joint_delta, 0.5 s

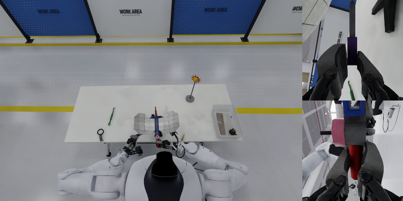R joints -59 -45 22 -95 40 -24 25, 315 20 154, 22 98 0, 1 0 -100, 19. L joints 73 -26 -20 -110 121 39 -16, 366 179 133, 87 -49 -11, -27 -26 -93, 13. Camera -94 26 1335, 55 3 -84, 2 -100 -3

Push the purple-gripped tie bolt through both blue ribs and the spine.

R500500500500500500500481 L473461507537677481487487
